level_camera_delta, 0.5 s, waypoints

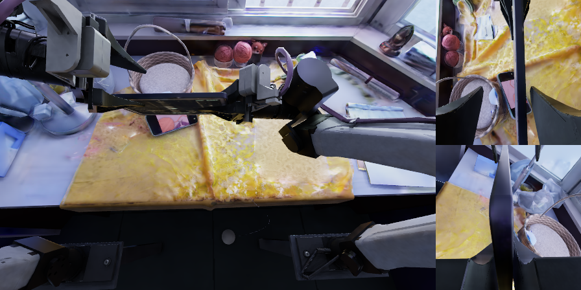R -25 315 251, -100 -7 -2, 1 -43 90, 10. L -136 249 241, 84 49 21, -4 46 -89, 59. Camera 549, 2 89 45, 100 -2 0

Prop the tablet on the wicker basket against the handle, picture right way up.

R501489501502502501490 L484503495498498504501
